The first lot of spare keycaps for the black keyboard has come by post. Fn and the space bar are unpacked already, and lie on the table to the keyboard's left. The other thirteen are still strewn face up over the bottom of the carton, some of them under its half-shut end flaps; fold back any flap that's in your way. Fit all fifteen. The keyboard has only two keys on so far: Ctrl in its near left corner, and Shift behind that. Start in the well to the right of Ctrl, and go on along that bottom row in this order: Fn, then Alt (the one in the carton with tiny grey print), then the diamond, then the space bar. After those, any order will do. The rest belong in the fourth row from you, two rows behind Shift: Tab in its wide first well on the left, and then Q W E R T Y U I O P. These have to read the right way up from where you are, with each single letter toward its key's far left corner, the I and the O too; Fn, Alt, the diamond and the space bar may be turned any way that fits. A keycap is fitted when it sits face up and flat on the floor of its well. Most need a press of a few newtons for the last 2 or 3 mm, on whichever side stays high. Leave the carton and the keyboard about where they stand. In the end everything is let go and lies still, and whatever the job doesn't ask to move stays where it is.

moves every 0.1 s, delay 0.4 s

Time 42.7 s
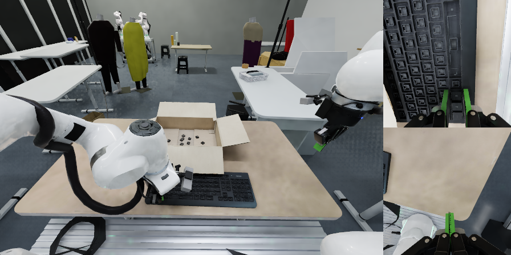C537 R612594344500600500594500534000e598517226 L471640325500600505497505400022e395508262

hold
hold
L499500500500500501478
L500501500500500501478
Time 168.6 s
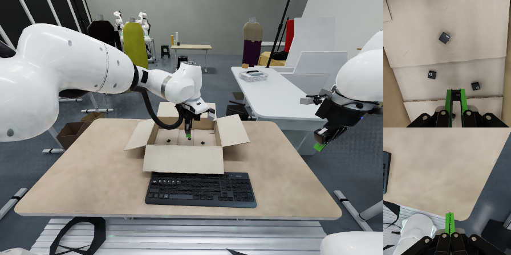C537 R612594344500600500594500534000e598517226 L496625396500600500496500400014e422528309

L499488489501481500490
L499489489500482500490
L500490490500482500490
L499489491500481500490
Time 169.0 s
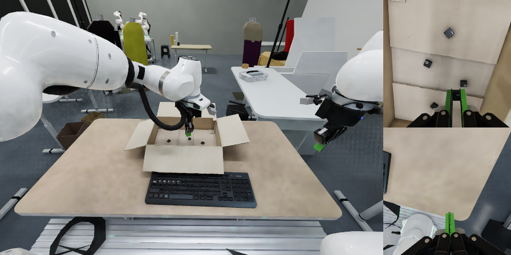C537 R612594344500600500594500534000e598517226 L496620392500600501524501403014e420524305

L499489489501482499490
L499489489501482499490
L499493488501481500490
L500496488500482500490
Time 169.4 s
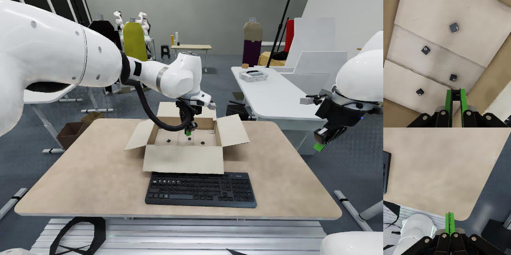C537 R612594344500600500594500534000e598517226 L496615388500600501551501414014e419521301

L500499486500482500490
L499499485501481499490
L499499485501482499490
L500500485501482499490
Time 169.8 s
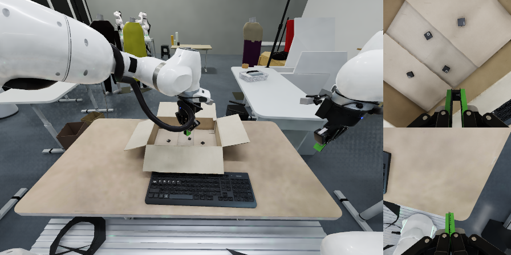C537 R612594344500600500594500534000e598517226 L495612383500600502573501432014e416518297

L500500486501482499490
L500500486501482499490
L499500485501481499490
L499499486501481499490
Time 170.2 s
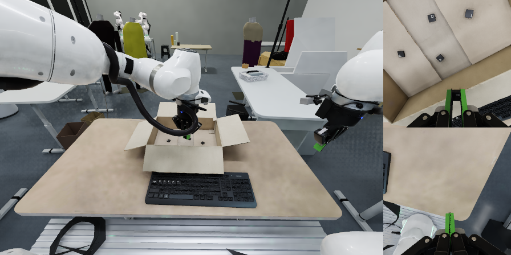C537 R612594344500600500594500534000e598517226 L495611377500600502589501455014e414516292

L500501486500482500490
L500502487500482500490
L500505488501482499490
L499506488501482499490
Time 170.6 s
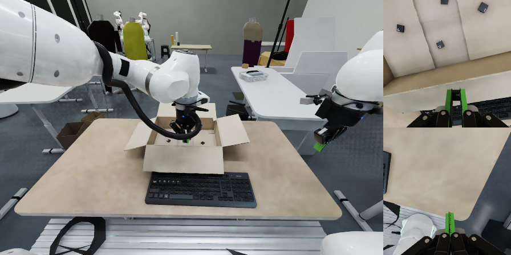C537 R612594344500600500594500534000e598517226 L494611370500600502598500482014e412514289

L499508487501482499490
L500508488501482499490
L501508488501482499490
L500508488501482499490
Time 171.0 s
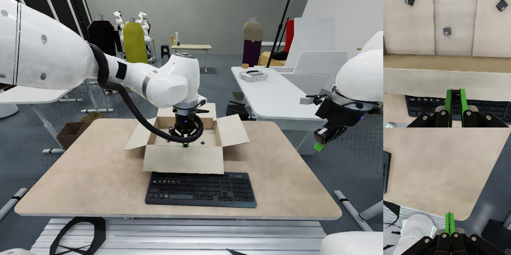C537 R612594344500600500594500534000e598517226 L494613365500600503599500510014e410513286

L500508489501481499490
L500508489501481499490
L500507488501482499490
L500507488501482499490
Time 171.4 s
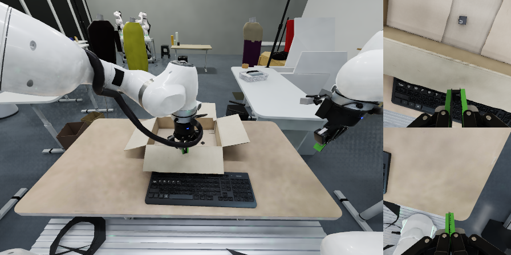C537 R612594344500600500594500534000e598517226 L493616359500600503593499538014e408512283

L500508488501482499490
L500508489501482499490
L500508489501482499490
L500508488501482499490
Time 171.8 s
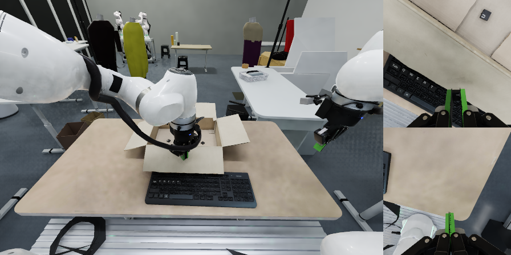C537 R612594344500600500594500534000e598517226 L493620354500600503578498562014e407511281

L500508488501482499490
L500507489501482499490
L500507489501482499490
L500508489502482499490
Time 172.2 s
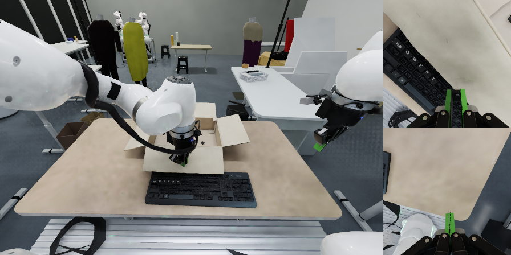C537 R612594344500600500594500534000e598517226 L493624349500600503557497582014e405510279

L500508488502482499490
L500508488501482499490
L500510493501487499490
L501512497501494500490
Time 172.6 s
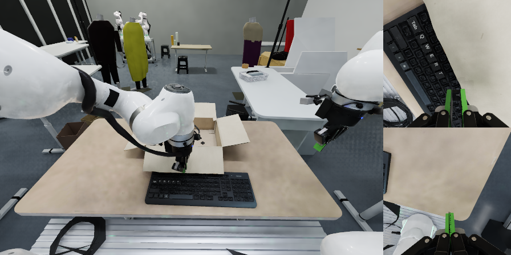C537 R612594344500600500594500534000e598517226 L492627344500600504532496595014e404510277

L501512499501497500490
L502510500500497500490
L502507499501497499490
L501507499
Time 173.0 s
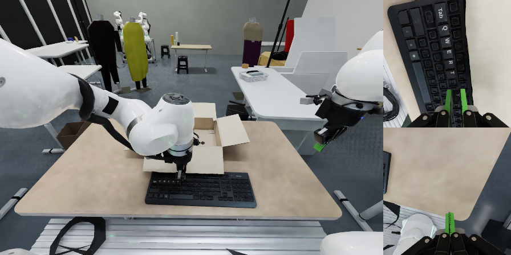C537 R612594344500600500594500534000e598517226 L492631340500600505511495599014e404510276

L501507499501498500490
L501507500500497500490
L503506501
L502503501
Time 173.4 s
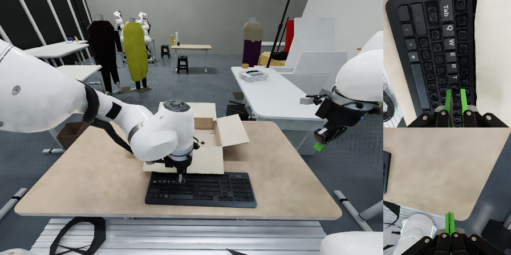C537 R612594344500600500594500534000e598517226 L492635339500600505506495600014e406510277

hold
hold
hold
hold
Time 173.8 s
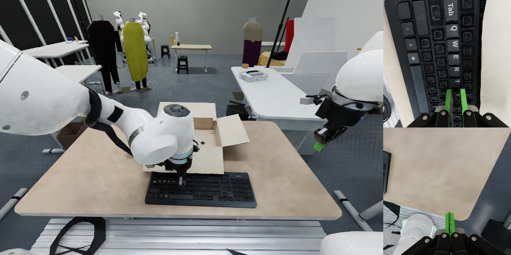C537 R612594344500600500594500534000e598517226 L492638339500600505503495600014e407510278

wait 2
L501501500
L502502500
L501503500
L501504501
L500506501
L500507501
L500505501
L500502501
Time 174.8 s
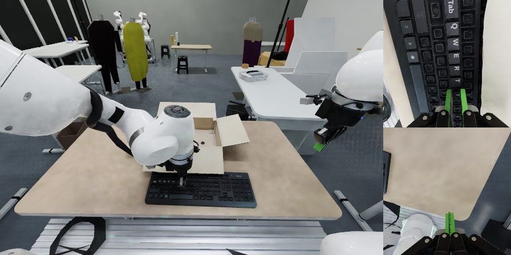C537 R612594344500600500594500534000e598517226 L492638338500600505503495600014e407511279

hold
hold
L500499501500500500514
L500498501500500500508
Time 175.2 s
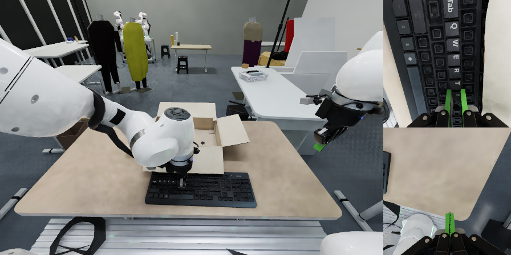C537 R612594344500600500594500534000e598517226 L492640339500600505503495600014e408511279

L500495501500500500508
L500493499
L499495498
L499498498
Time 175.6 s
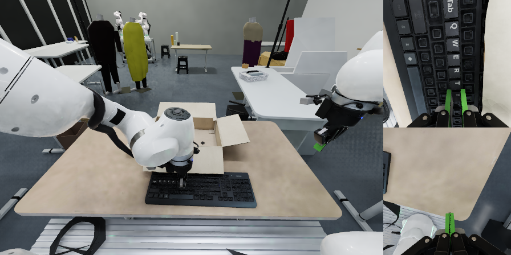C537 R612594344500600500594500534000e598517226 L492640339500600505503495600018e408511279

L500501499
hold
L500501499500500500478
L500501499500500500478
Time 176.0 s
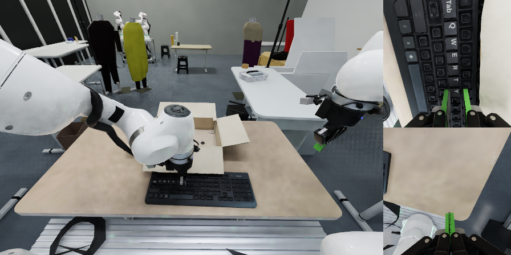C537 R612594344500600500594500534000e598517226 L492638339500600505503495600022e407511278

L500504499500500500481
L500506500500500500492
L501507500
L501506501
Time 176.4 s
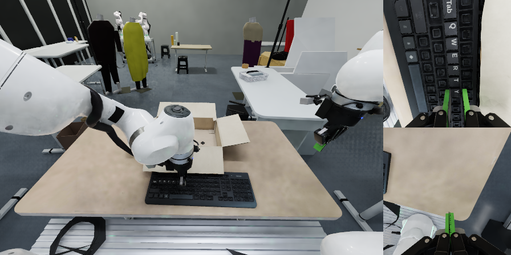C537 R612594344500600500594500534000e598517226 L492638339500600505503495600014e407511279

L500503501
L500503501
L500502501
L500502501
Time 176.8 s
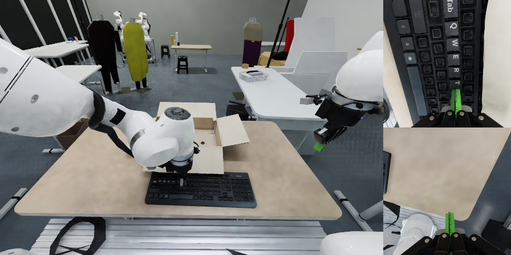C537 R612594344500600500594500534000e598517226 L492640339500600505503495600000e408511279

L500502501
L500502501
L500502501
L500502501
L499482507500504500525
L499461513500509501525
L496458521499514501522
L496471523498517501512
L497486526498517501500
L498483527499517501500
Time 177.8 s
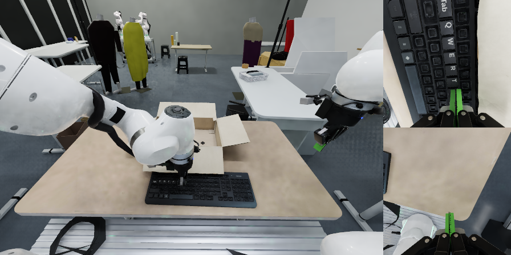C537 R612594344500600500594500534000e598517226 L493636341501600506508494600008e407511279

L499477525499518501500
L497479526499518501500
L497481526498518501500
L498481526498518501500
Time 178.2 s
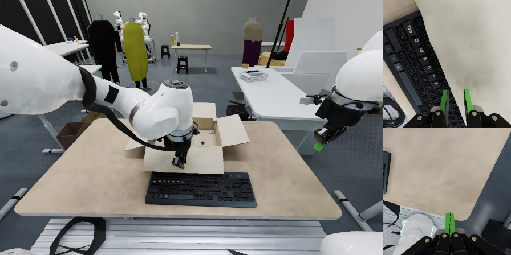C537 R612594344500600500594500534000e598517226 L491624351500600505533496594025e405510279

L498484527498518501500
L498489529499518500500
L498496531499517500500
L497499532499517500500
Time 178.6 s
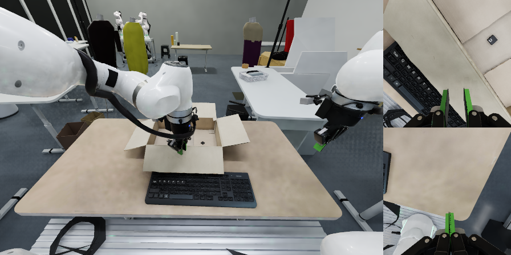C537 R612594344500600500594500534000e598517226 L490615362500600504557497582025e406511282

L498503530498518501500
L498505529498518501500
L499515520499518500500
L500523513499518500500
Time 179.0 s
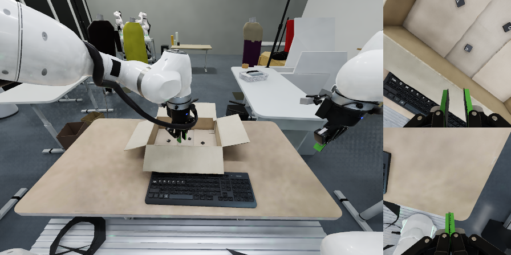C537 R612594344500600500594500534000e598517226 L489611375500600503577498563025e410513288

L500532507499517500500
L501531506499516500500
L500520504500510499500
L500515502500505499500
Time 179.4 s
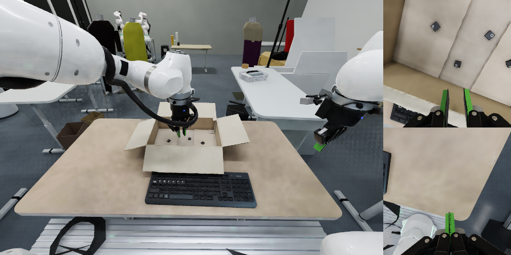C537 R612594344500600500594500534000e598517226 L488616385499600501592500540025e414517296

L500514500
L500517501500502500500
L501515501
L500510501500502500500
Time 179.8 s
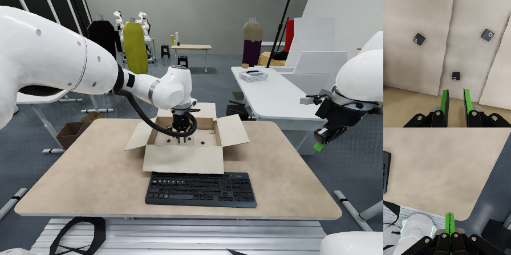C537 R612594344500600500594500534000e598517226 L489627387500600500598500522025e417521301

L500507501
L500507501
L500507501
L500507501500501500500
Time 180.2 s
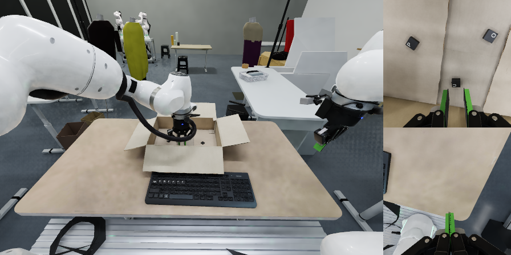C537 R612594344500600500594500534000e598517226 L489633387500600500598500519025e418522302

L500507501
L500504501
hold
hold
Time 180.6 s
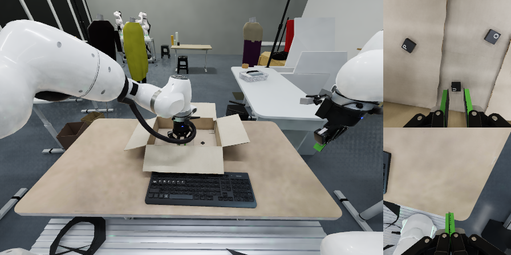C537 R612594344500600500594500534000e598517226 L489636387500600499598500518025e419523303

hold
hold
L500503500
L500507499
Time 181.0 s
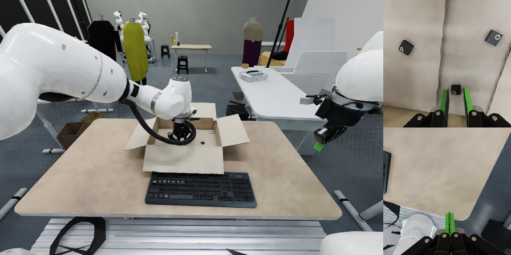C537 R612594344500600500594500534000e598517226 L489638387500600499599500517025e419523304

L500509499500501500500
L500509500
L500507500
L500506500
L500504500
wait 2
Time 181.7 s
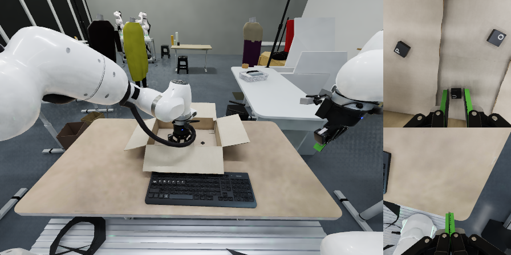C537 R612594344500600500594500534000e598517226 L489641387500600499599500516025e420524305

hold
L500501500501500500475
L500501500500500500475
L500501499500500500478
L501499499500500500486
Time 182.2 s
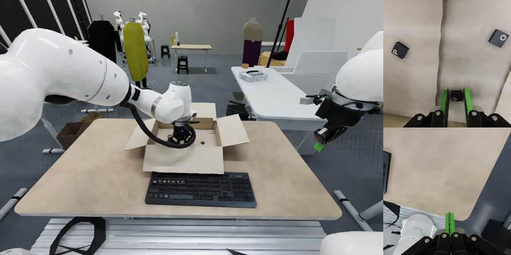C537 R612594344500600500594500534000e598517226 L488642387500600499599500516025e420524305

L501499499500500500486
L500499500500500500486
L500476500
L500453500500502500490
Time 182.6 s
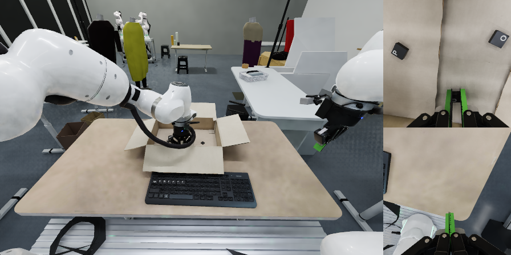C537 R612594344500600500594500534000e598517226 L488642387500600500599500516014e420524305

L500445497500510500490
L500458495500516500490
L501475496500517500490
L500476497500517501490
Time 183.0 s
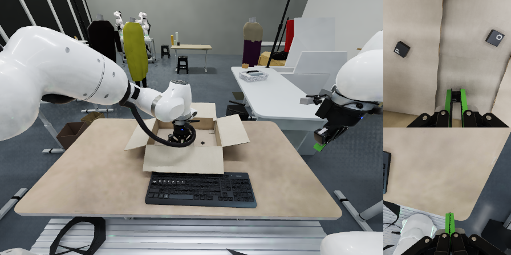C537 R612594344500600500594500534000e598517226 L489637387500600500599500516014e419523304

L500476494501518501490
L501478493501518500490
L501487486500518500490
L501493481500518501490
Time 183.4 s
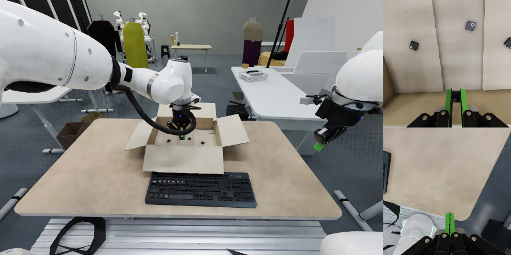C537 R612594344500600500594500534000e598517226 L489619386500600500600500493014e415519298

L504498476501518500490
L505499476501518500490
L504501476501518500490
L504502476501518500490
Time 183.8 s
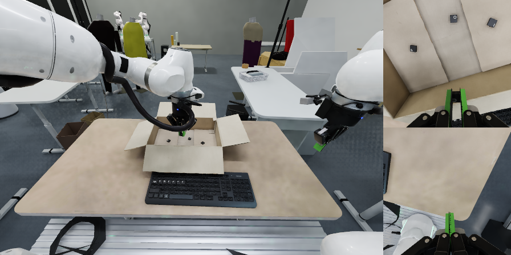C537 R612594344500600500594500534000e598517226 L490611381500600501594501466014e413516294

L504506477502518500490
L503508477501518500490
L504513479501518500490
L504514480501517500490
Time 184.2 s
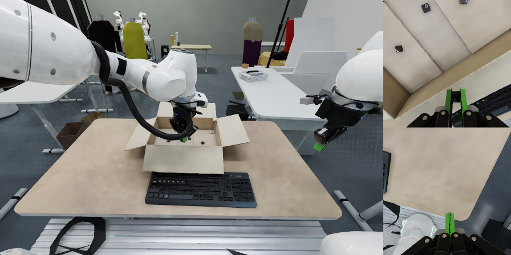C537 R612594344500600500594500534000e598517226 L492611371500600502581501441014e410514289

L504515480501517500490
L503515480501518501490
L503514480501518501490
L504514480502518500490
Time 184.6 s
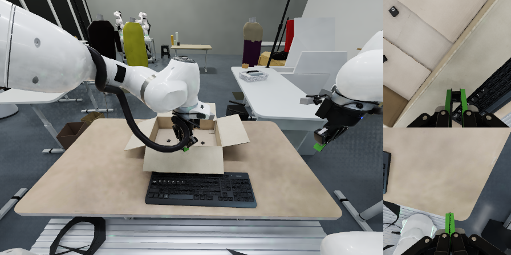C537 R612594344500600500594500534000e598517226 L493615361500600503562502421014e409512284

L504514480502518500490
L503515480501518500490
L503515480501518501490
L504514482501517500490
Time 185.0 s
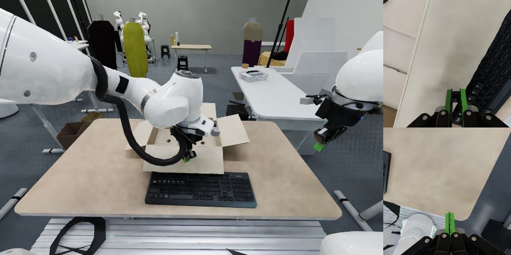C537 R612594344500600500594500534000e598517226 L495621352499600503538503408014e408512282

L502508488501510500490
L501509495500505500490
L500511498500504500490
L501515497501504500490
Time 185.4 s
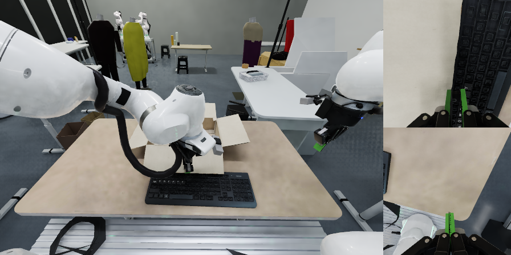C537 R612594344500600500594500534000e598517226 L496628343500600505512505401014e408511280

L502513497501503500490
L502508498
L502507499500502500490
L501507499
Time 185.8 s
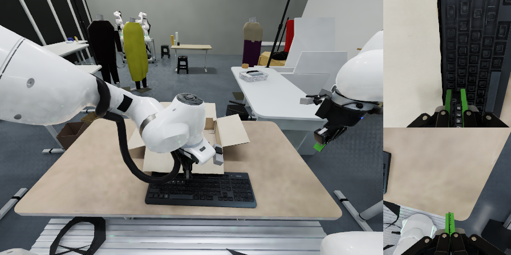C537 R612594344500600500594500534000e598517226 L496632340500600505503505400014e409511280

L501508498501502500490
L501507498501503500490
L502505498
L501502500
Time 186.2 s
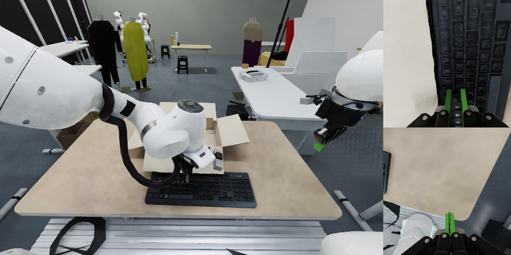C537 R612594344500600500594500534000e598517226 L497635339500600505500505400014e410512281

hold
hold
hold
L501502501
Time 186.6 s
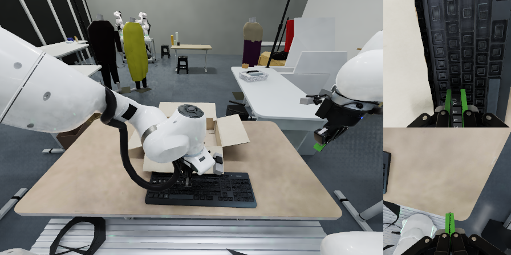C537 R612594344500600500594500534000e598517226 L497638338499600505497505400014e411512282

L501503501
L501505501
L500505501
L500505501
L500505501
L500504501
hold
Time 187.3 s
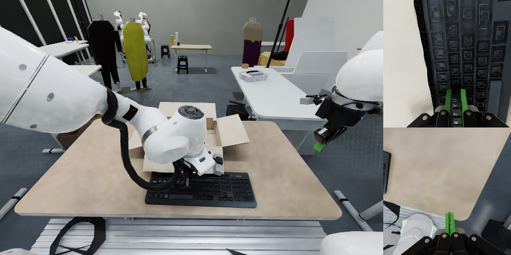C537 R612594344500600500594500534000e598517226 L497639338500600505497505400014e411512282

hold
hold
hold
L500499500500500499514
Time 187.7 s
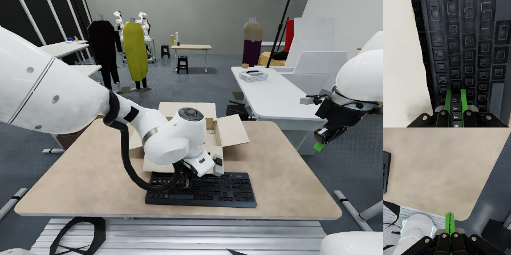C537 R612594344500600500594500534000e598517226 L497640339500600505497505400014e412513283

L501497500500500499508
L500494500500500500508
L500492499
L500495498
L500498498
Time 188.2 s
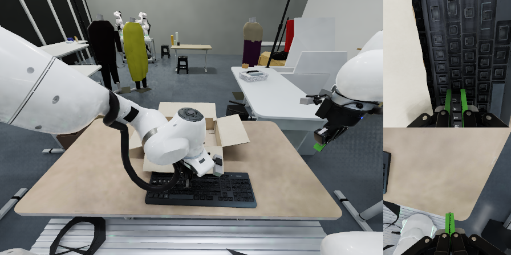C537 R612594344500600500594500534000e598517226 L497640339500600506497506400018e412513283

hold
hold
L499500499499500500478
L498500499499500500478
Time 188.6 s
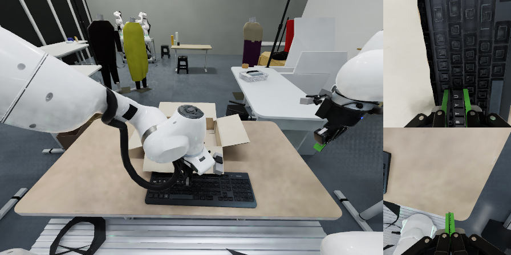C537 R612594344500600500594500534000e598517226 L497638339500600506497506400022e411512282

L498503499500500500481
L499505500500500500492
L500506500
L501506501
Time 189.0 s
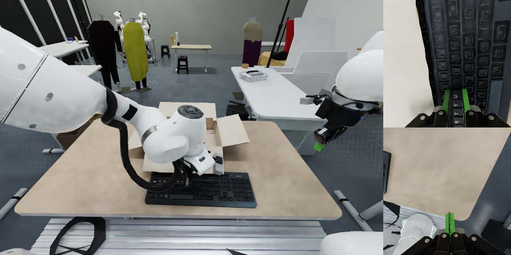C537 R612594344500600500594500534000e598517226 L497638339500600505497505400014e411512282

L501504501
L500503501
L500503501
L500503501
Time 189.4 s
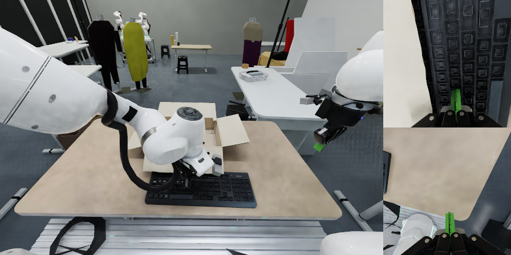C537 R612594344500600500594500534000e598517226 L497640338500600505497505400000e411512282

L500503501
L500503501
L500503501
L500503501
L500503501
L500504501
L500504501
L500504501
L500504501
L500504501
L500504501
L500504501
L500504501
L500504501
L502484505500495499525
L503465510500490499525
L503463514500486500522
L503478514499483500512
L506494516499482499500
L506491518499481499500
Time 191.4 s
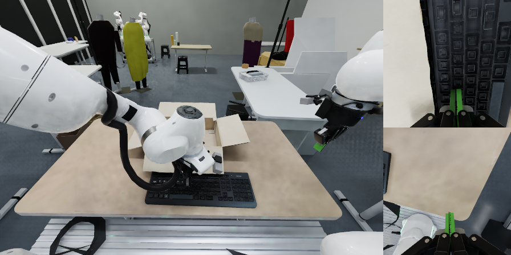C537 R612594344500600500594500534000e598517226 L497636340501600505502505400008e411512282

L506485516499481500500
L506486515499482500500
L506489516499482500500
L505489517499482500500
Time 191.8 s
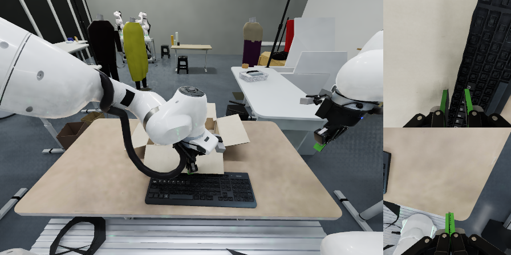C537 R612594344500600500594500534000e598517226 L499627346501600505528504404025e410512282

L505486516499482500500
L506486516500482499500
L506487516499482499500
L505488516499482500500
